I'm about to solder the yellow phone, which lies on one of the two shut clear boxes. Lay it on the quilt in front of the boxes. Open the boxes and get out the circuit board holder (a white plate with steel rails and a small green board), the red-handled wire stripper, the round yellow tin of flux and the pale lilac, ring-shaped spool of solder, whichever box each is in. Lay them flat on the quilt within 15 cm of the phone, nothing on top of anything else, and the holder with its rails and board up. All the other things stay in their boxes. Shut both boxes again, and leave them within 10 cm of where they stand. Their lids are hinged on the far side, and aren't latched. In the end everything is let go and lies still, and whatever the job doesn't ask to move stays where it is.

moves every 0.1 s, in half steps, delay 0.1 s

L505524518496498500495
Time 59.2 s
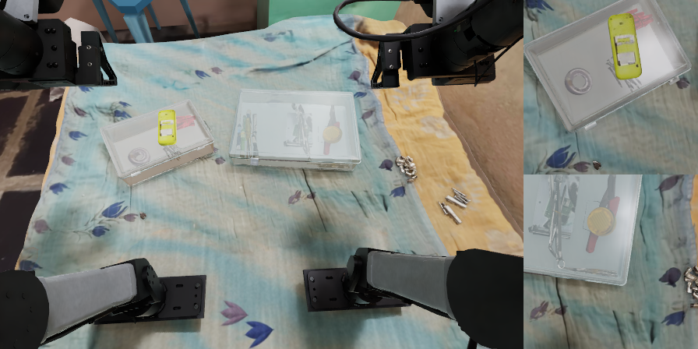C561 R559566330498588547600498507098 L433564327499586550600499504098

L507548537490496498495
L508560546488494499500
L507564557488490499495
L504562561489488501495
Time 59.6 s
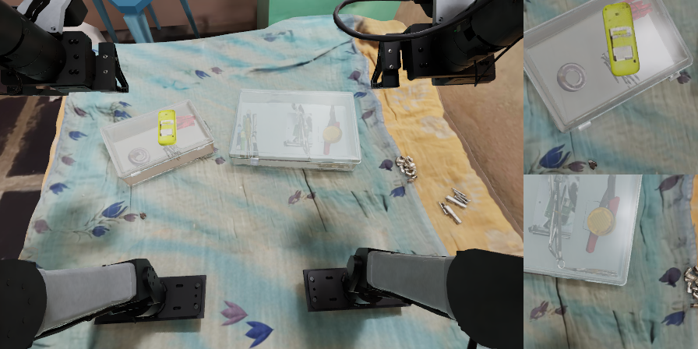C561 R559566330498588547600498507098 L435572330500590544600499504093

L503554559491488500500
L503558559491486500494
L505562558490486498494
L505558554491488500500
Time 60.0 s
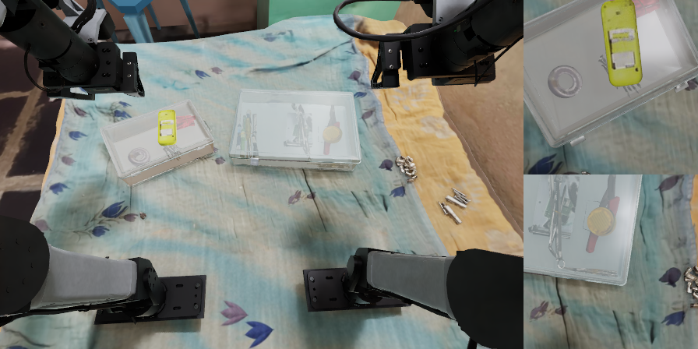C561 R559566330498588547600498507098 L436582339498593537600499507085

L506562555488488499495
L505562554489488501495
L506558551491488500500
L504536538496490500500
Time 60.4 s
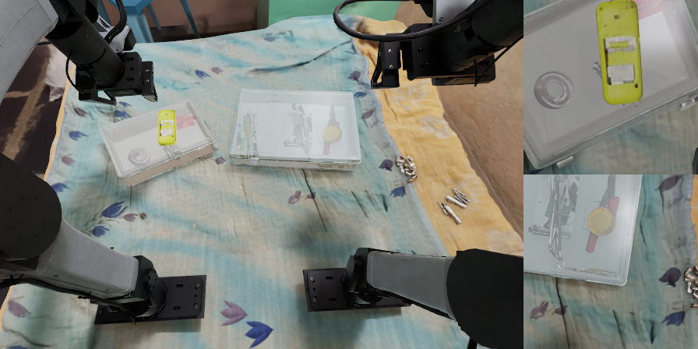C561 R559566330498588547600498507098 L437593346497595530599499511080

L503526532497490499495
L502520530498492501495
L505520531496492502500
L505518531498494501500
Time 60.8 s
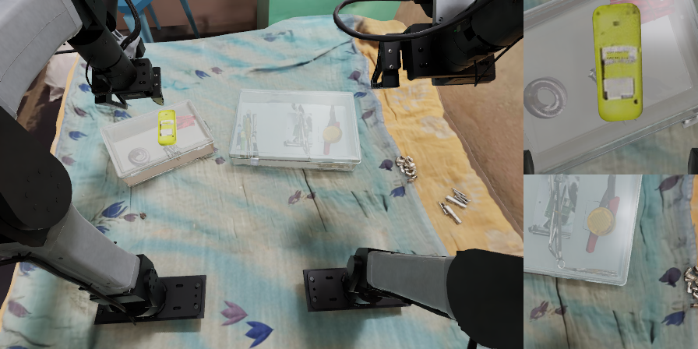C561 R559566330498588547600498507098 L438599350497597526599500514075

L502512526498494501500
L500508522500494500500
L502504521
L501506520500494500500
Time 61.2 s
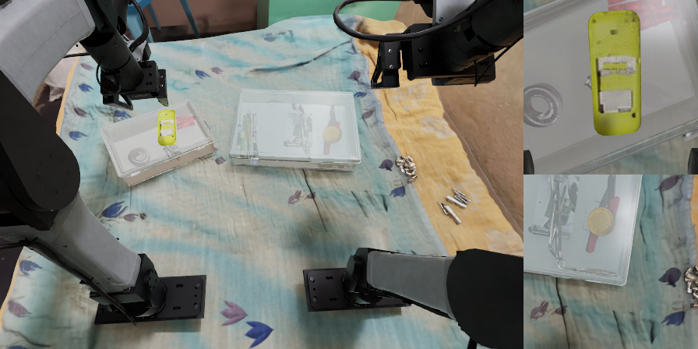C561 R559566330498588547600498507098 L439603353497597523599500515075

L503508519
L503506519
L503502514
L501496511
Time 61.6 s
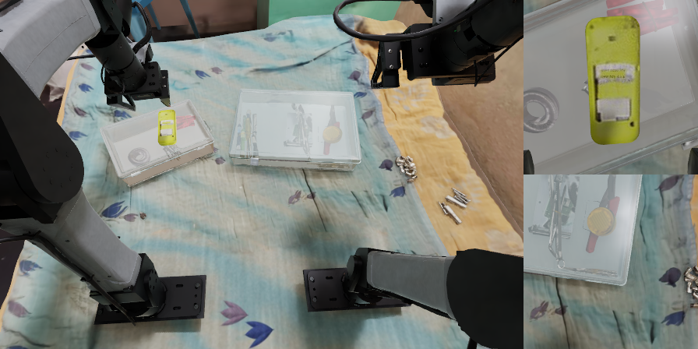C561 R559566330498588547600498507098 L439605355497597523599500516075

L500494509
L500494509
L500494509
L500494509
L500494509
L500494509
L500496504
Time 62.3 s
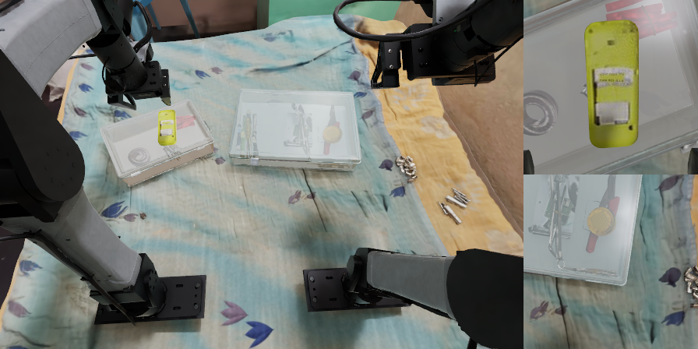C561 R559566330498588547600498507098 L439604356496597523599500516075

hold
hold
hold
L501532502
